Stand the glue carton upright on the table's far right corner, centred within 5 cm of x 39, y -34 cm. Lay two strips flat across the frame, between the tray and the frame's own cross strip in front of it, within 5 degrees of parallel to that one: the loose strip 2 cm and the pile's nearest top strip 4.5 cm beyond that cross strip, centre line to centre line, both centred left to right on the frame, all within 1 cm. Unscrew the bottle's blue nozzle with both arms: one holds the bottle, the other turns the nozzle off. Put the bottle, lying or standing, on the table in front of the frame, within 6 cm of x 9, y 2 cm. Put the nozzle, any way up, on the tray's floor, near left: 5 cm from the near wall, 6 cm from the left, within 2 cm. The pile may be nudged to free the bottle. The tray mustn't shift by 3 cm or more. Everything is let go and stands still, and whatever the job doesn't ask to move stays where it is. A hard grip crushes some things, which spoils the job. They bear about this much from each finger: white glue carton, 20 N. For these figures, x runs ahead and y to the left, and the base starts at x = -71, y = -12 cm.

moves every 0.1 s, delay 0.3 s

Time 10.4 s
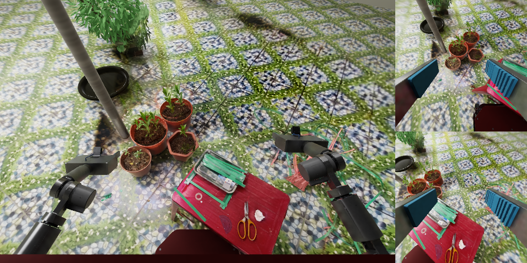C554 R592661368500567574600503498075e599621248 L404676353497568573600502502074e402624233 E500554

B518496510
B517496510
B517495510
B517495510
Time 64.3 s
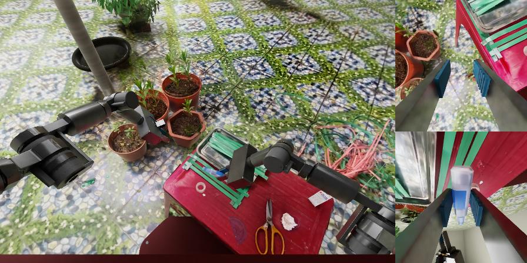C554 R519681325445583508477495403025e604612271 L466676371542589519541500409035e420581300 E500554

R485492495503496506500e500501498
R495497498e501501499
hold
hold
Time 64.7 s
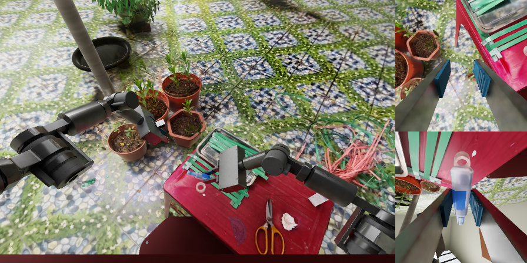C554 R507675321432573506491500400025e603613270 L466676371542589519541500409035e420581300 E500554

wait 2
L500501499500501500500e500501500
L502501497501503499500e498503499
L505502495502506498500e496506498
L507504493503509498500e496509497
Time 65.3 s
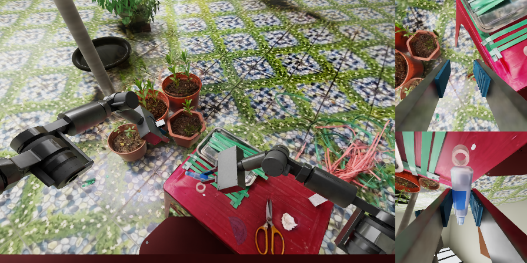C554 R507674320432573506491500400025e603613269 L466676371543588519541500409035e419582300 E500554

L509504490504511497500e496511495
L511503488505513496500e492514494
L510504486506516496500e492514494
L512503484507517495500e492515492
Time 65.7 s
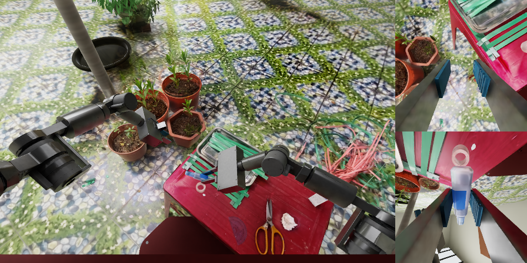C554 R507674320432573506491500400025e603613269 L469677368548586517529503404035e417585299 E500554

L514501482509517494500e486519490
L512501479510519493500e483520488
L511501476511520493500e487518488
L513497476512519493500e485519486
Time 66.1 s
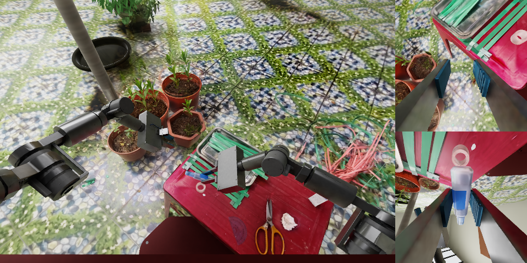C554 R507674320432573506491500400025e603613269 L475677362558580514504514401035e412592295 E500554

L511496474513520493500e485518486
L510494472513520492500e485517485
L509492471514518492500e485517484
L508491471514517492500e484516483
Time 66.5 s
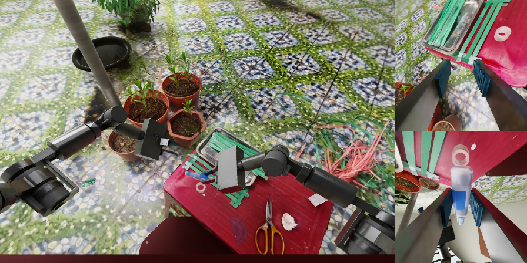C554 R507674320432573506491500400025e603613269 L480677351570571507475534409035e405600289 E500554

L507491471514517492500e487513485
L506490472514516492500e487512485
L505489473514514492500e488511485
L504489475513513492500e489509486
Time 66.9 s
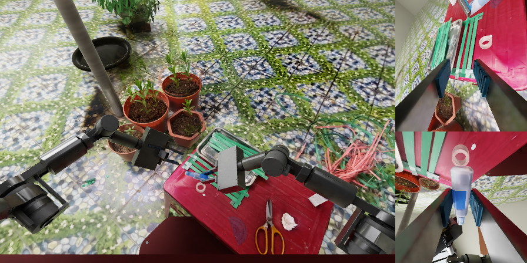C554 R507674320432573506491500400025e603613269 L484672338579561501458556429035e399606282 E500554

L503490477511511493500e491507488
L502491480509509495500e491506489
L501493484508507496500e493505492
L501494489506505496500e495503494
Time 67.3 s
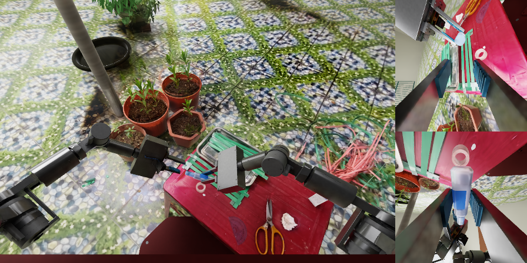C554 R507674320432573506491500400025e603613269 L486667327586551495453574451035e394610276 E500554

L500497494503503498500e498502497
L500499498e500501499
hold
hold
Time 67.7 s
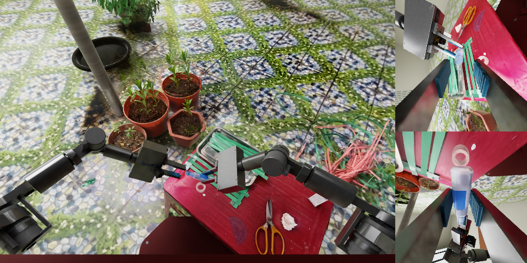C554 R507674320432573506491500400025e603613269 L487664322588547492453580462035e392612274 E500554

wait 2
L503502500500500500495
L507504500500500500495
L508503500
L507502500
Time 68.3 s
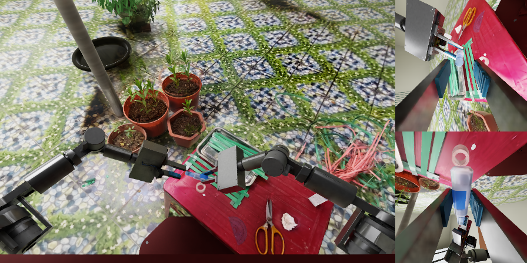C554 R507674320432573506491500400025e603613269 L487664322588547492453580462032e392612273 E500554

L506502500
L506502500
L505503500
L504502501
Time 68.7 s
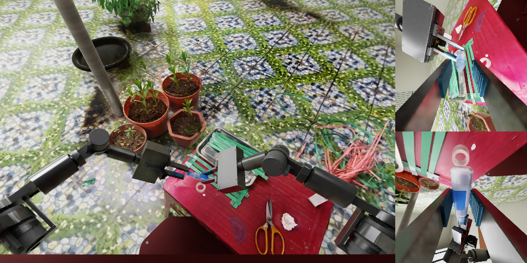C554 R507674320432573506491500400025e603613269 L491666322588547492454580462031e394612274 E500554

L504501500
L504501500
L504502500
L504502500
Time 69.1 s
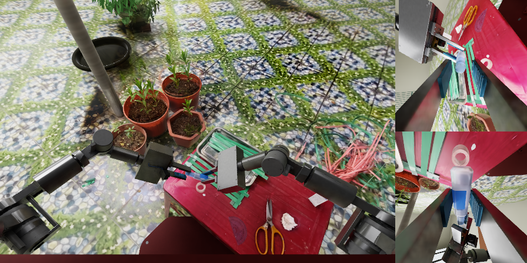C554 R507674320432573506491500400025e603613269 L492666322588547492454580462031e396613274 E500554

L503501500
L503501501
L504502500e507503498
L504501500e507504497
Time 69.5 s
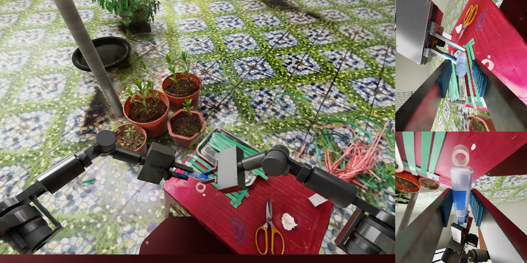C554 R507674320432573506491500400025e603613269 L494667322588547492454580462031e398613274 E500554

L503501501
L503502500
L503502500
L502501500500500500495
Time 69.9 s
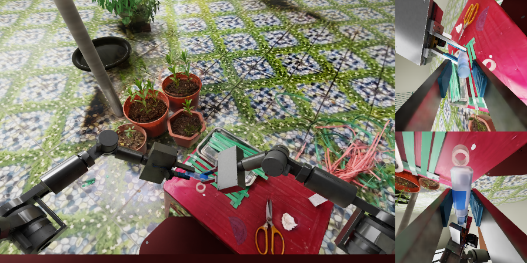C554 R507674320432573506491500400025e603613269 L496667322588547492453580462031e400613274 E500554

L501500500500500500495
L500500500501500500490
L500500500501500500490
L500500500500500500490
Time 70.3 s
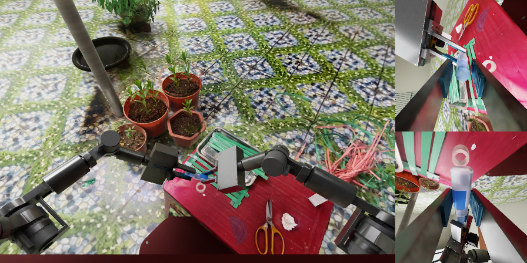C554 R507674320432573506491500400025e603613269 L496668322588547492453580462024e400614274 E500554

L500500500500500500490
L500500500500500500492
L500500500500500500495
L500500500500500500495
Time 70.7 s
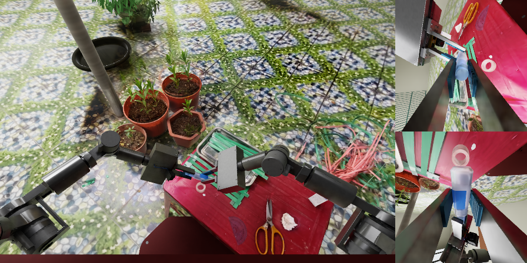C554 R507674321432573506491500400025e603613269 L496668322588548492453580463017e400614274 E500554

L500500500479489502505
L500500500458477504500
L500500500454475504500
L500500500454476503500
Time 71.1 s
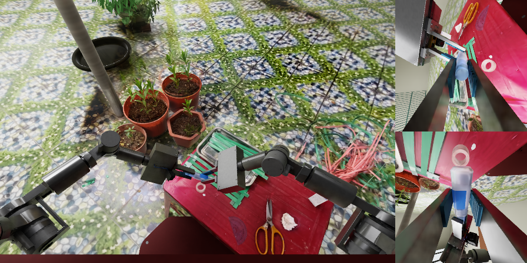C554 R507674320432573506491500400025e603613269 L496668322588548492456573448016e400614274 E500554

L500500500454476504500
L500500500454476504500
L500500500454475504500
L500500500454475504500
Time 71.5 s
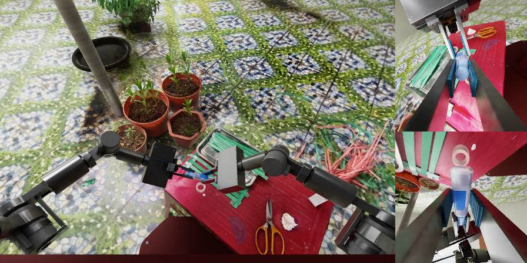C554 R507674321432573506491500400025e603613269 L496668322588547492489502401016e399613275 E500554

L500501500455476504500
L500500500454476504500
L500500500454476504500
L500500500455476504500
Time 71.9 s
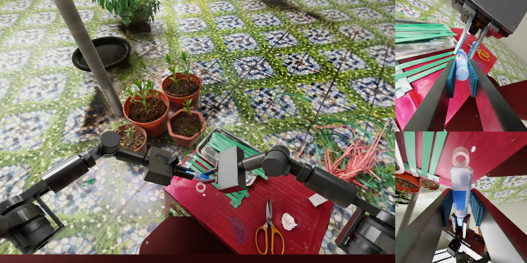C554 R507675321432573506491500400025e603613269 L496669322588547492524443421016e398612275 E500554

L500499500454475504500
L500500501454475504500
L500501501476487502500
L500500500497498501500
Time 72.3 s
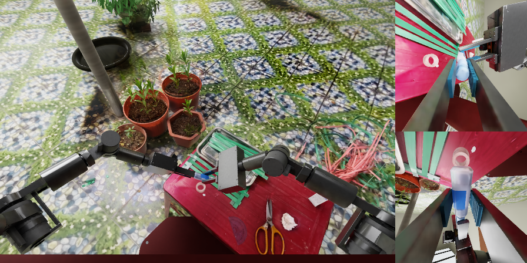C554 R507675321432573506491500400025e603613269 L496669321588547492547412493016e397611277 E500554

hold
hold
hold
R501501500 L498500501
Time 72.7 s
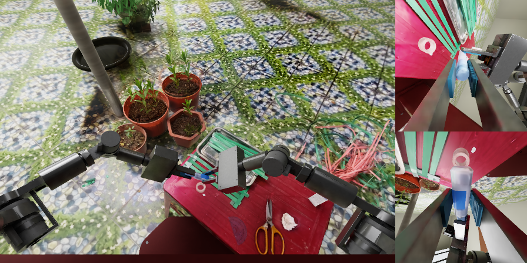C554 R507675321432573506491500400025e603613269 L496668322588548492548414518016e396610277 E500554

R502501500 L497499501
L497498500
R502502500 L497498500
R503502500 L496499500
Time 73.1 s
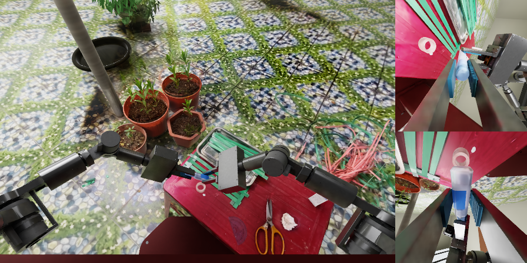C554 R507675320432573506491500400025e603613269 L496668321588548492548414517016e396610277 E500554

R503502500 L496499500
R503502500 L497498500
R502501499 L497498501
R502502500 L497499501
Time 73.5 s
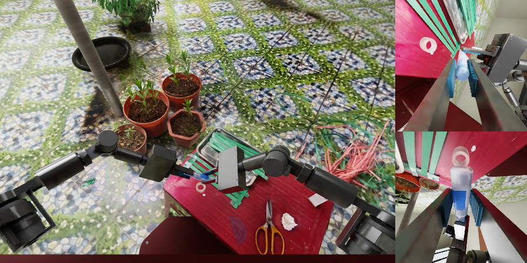C554 R507675321432573506491500400025e603613269 L494667322588548492548414517016e394610277 E500554

R502502500 L496499500
R502501500 L496498500
R503502500 L497498500
R503502500 L497499500
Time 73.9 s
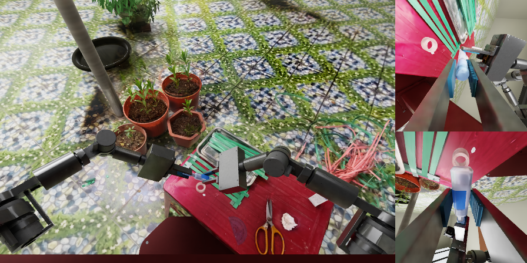C554 R508675320432573506491500400025e604613269 L493667322588548492548414517016e393610277 E500554

R503502500 L496499500
R502502500 L496498501
R502501500 L497498501
R502501500 L497498500
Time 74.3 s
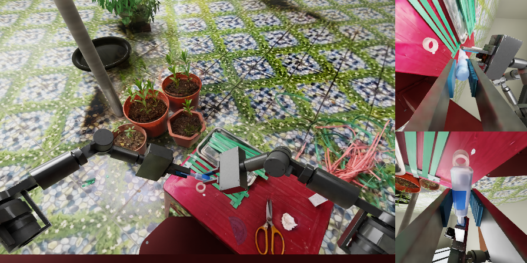C554 R509675320432573506491500400025e604613269 L492666322588548492548414517016e392609277 E500554

R503502500 L497499500
R502502500 L497499500
R502501500
hold
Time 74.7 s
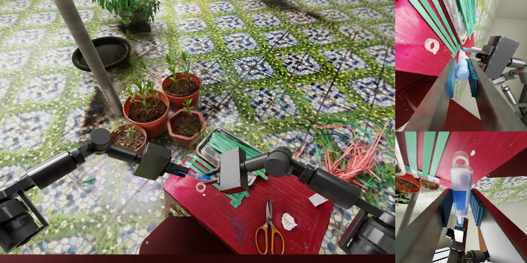C554 R509676320432573506491500400025e605613268 L490665322587548493548414517016e391609277 E500554

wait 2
R500504498499500499500e498501500
R500511490497500496500e493503497
R499520482495501492500e488507493
R498526476494503489500e483509490
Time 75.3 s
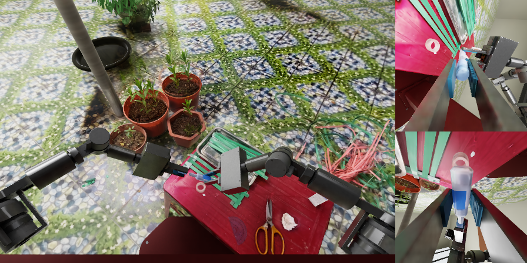C554 R510676320432573506491500400025e604614268 L490665322587548493548414517016e390609277 E500554

R499527472494505487500e480510487
R501527472495506485500e478511484
R501524474496507485500e475510483
R501518478498509485500e475509482
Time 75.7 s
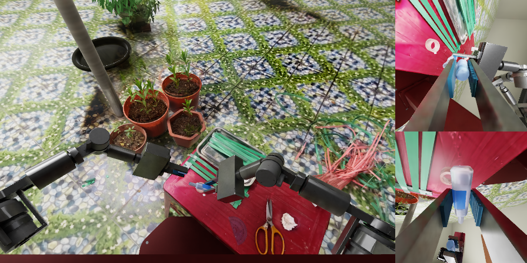C554 R510687311445583502485493401025e597617264 L490665322587548493548414517016e390609277 E500554

R501513483500511486500e476507482
R501507487501511488500e478506483
R501503491502510491500e482504485
R501501495502508494500e487503488
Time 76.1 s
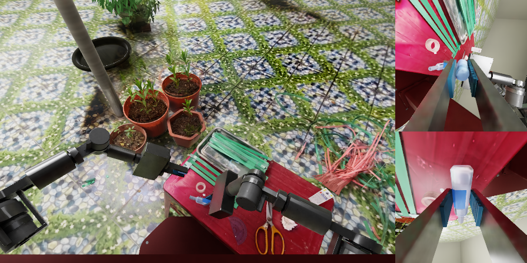C554 R510695301465594506469494405025e588621257 L490665322587548493548414517016e390609277 E500554

R501500497501505496500e492502493
Re497501497
hold
hold
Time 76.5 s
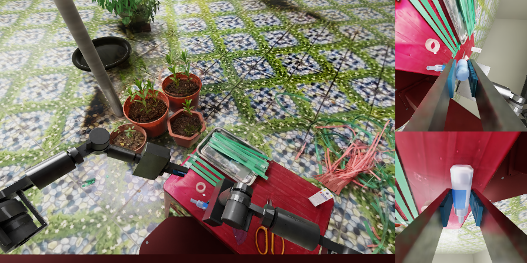C554 R510695298476596511458500409025e581622252 L490665322587548493548414517016e390609277 E500554

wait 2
R500502500
R500504500
R500504500
R500504500
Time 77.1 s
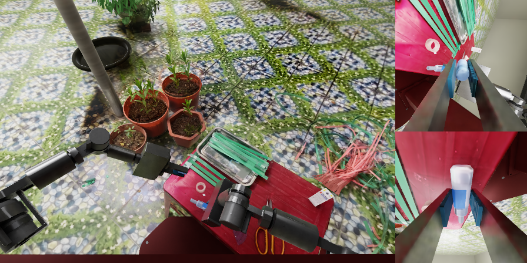C554 R511696298477597511457500410025e580622252 L490665322587548493548414517016e390609277 E500554

R500504500e505499505
R500503500e506499506
R500504501
R500504501
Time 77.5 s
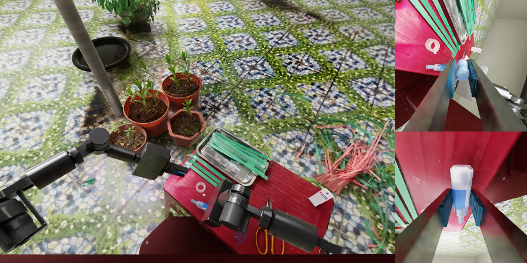C554 R510698297477597510458500409025e581622252 L490665322587548493548414517016e390609277 E500554

R500504500
R500504500
R500503500
R500503500e505499505
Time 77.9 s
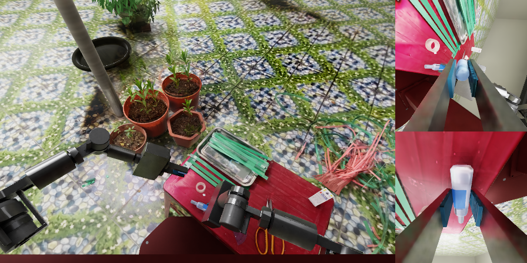C554 R511699298477597511457500410025e581622253 L490665322587548493548414517017e390609277 E500554

R500504501e505499506
R501503501
R500503500
R500504500
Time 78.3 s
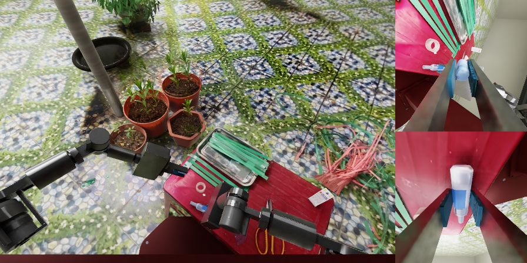C554 R510701298476597511458500409025e582621254 L490665322587548493548414517017e390609277 E500554

R500503500
R500502500
R500503501
R500503500e504499505
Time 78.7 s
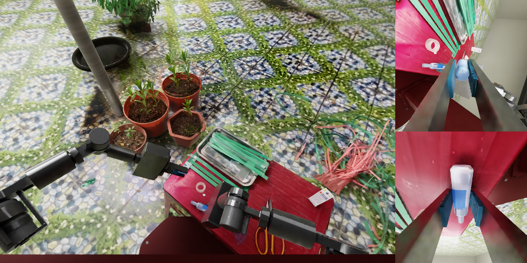C554 R511702298477597511457500410025e582621255 L490665322587548493548414517017e390609277 E500554

R500500500
R500500500
R499500499
R500498500
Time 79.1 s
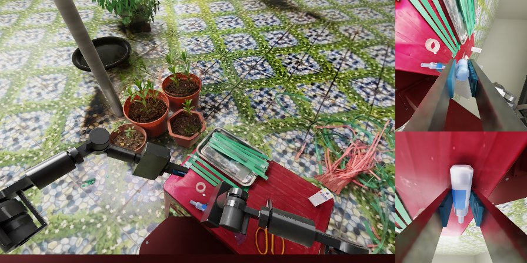C554 R510702299476596512458500409026e582621256 L490665322587548493548414517017e390609277 E500554

hold
R500500500500500500514
R500501500500500500511
hold
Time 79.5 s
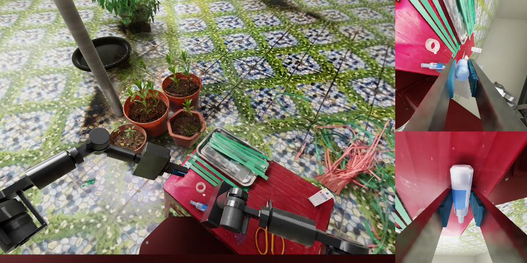C554 R510702298476596511458500409026e582621256 L490665322587548493548414517017e390609277 E500554

hold
hold
hold
R501478500
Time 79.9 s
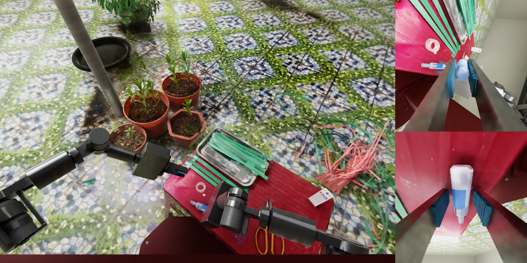C554 R510702298476596511458500409037e583621256 L490665322587548493548414517017e390609277 E500554

R500455500
R500456501
R501464501
R500482500
R500497500
hold
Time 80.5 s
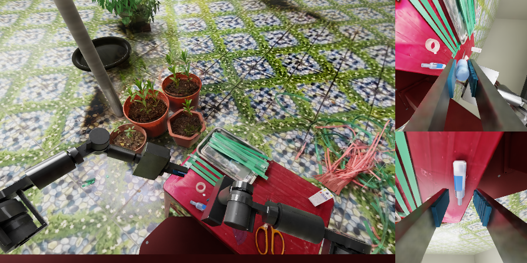C554 R510685298476597511458500409037e584620258 L490665322587548493548414517017e390609277 E500554

hold
B501501494
B501501488
B501502483
B501502482
B501502480
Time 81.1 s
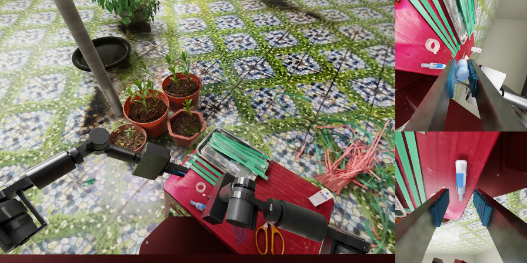C554 R510683298476596511457500410037e584620258 L490665322587548492549414517017e390609278 E500554

B500502480
B500502480
B500502480
B500502480
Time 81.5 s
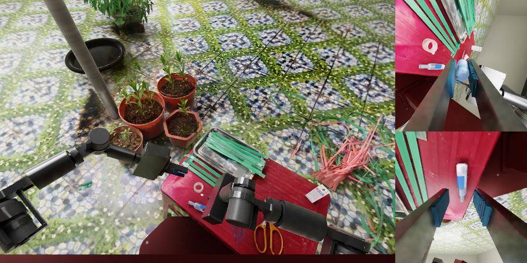C554 R511683298476596512457500410037e584620258 L491665323587548492549414517017e391609278 E500554

B500503480
B500503480
B500503480
B500502480
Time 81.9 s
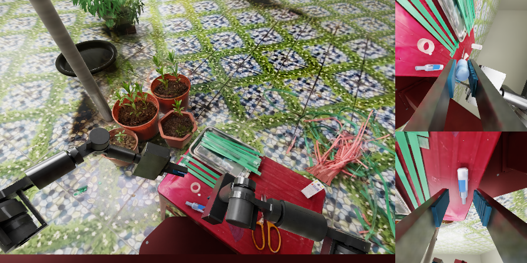C554 R511683298476596512457500410037e584620258 L491665323587548492549414517017e390609278 E500554

B500502480
B500502480
B500503480
B499503480
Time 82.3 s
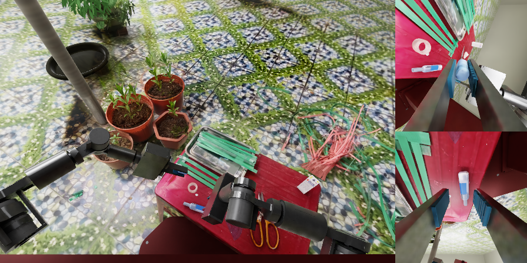C554 R511683298476596512457500410037e584620258 L491665323587548492549414517017e390609278 E500554

B499503480
B499502480
B500502479
B500502480
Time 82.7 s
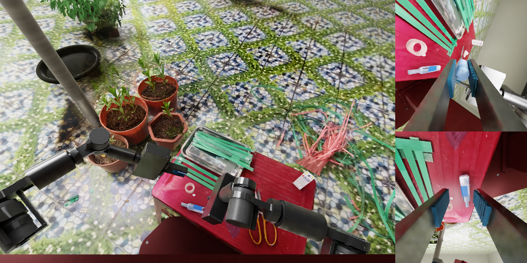C554 R510683299476596512456500410037e583620258 L490665323587548491549414516017e390609279 E500554

B500503480
B500503480
B500503480
B500502480
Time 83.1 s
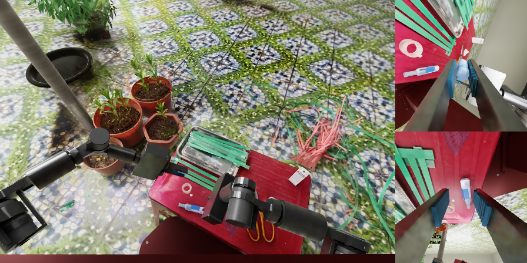C554 R510683299476596512456500410037e583620258 L490665323587548491549414516017e390609279 E500554

B499502480
B499502479
B499502480
B500502480
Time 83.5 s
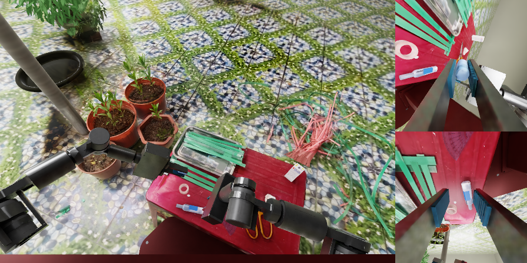C554 R510683299476596512456500410037e583620258 L490665323587548491549414516017e390609279 E500554

B500503480
B500503480
B500503479
B500502480
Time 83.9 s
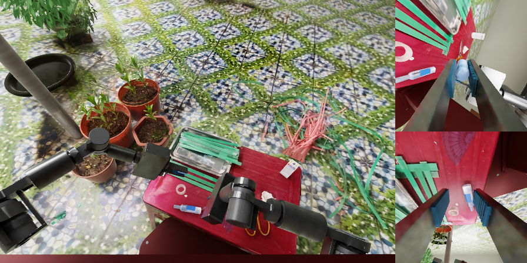C554 R510683299477596512456500410037e583620258 L490665323587548491549414516017e390609280 E500554

B499502480
B499502480
B499502480
B500502480
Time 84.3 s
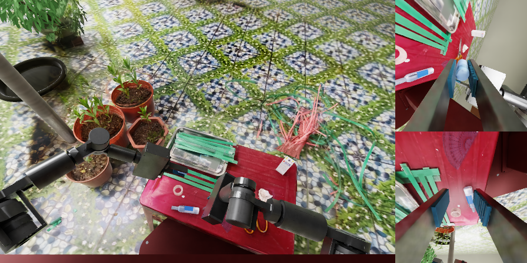C554 R510683299476596512456500410037e583620258 L490665323587548491549414516017e390609279 E500554

B500503480
B500503479
B500503480
B500502480
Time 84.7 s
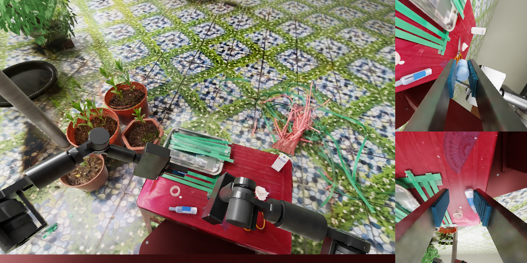C554 R510683299476596512456500410037e583620258 L490665323587548491549414516017e390609279 E500554

B499502480
B499502480
B499502479
B500502480
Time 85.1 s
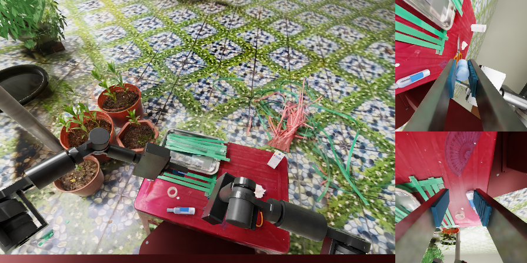C554 R508687301476596511457500410037e581623261 L487669326587548492549414517017e387613281 E500554

B500502480
B500503480
B500503480
B500502480
